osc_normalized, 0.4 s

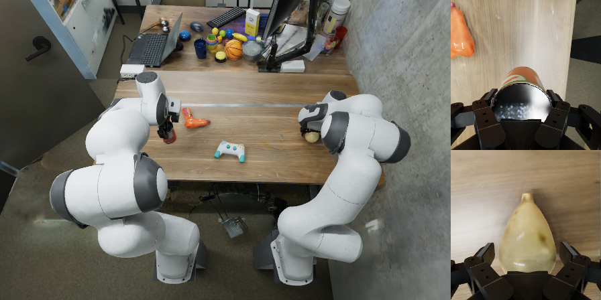R 549 -412 33, -1 2 -100, -12 -99 -2, 85. L 454 308 227, 0 0 -100, -100 2 0, 63. Camera -125 44 1156, 46 0 -89, 1 -100 1

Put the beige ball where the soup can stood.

[-0.002, 0.000, 0.002, 0.000, 0.000, 0.000, -0.99, 0.000, 0.000, 0.000, 0.000, 0.000, 0.000, 0.47]
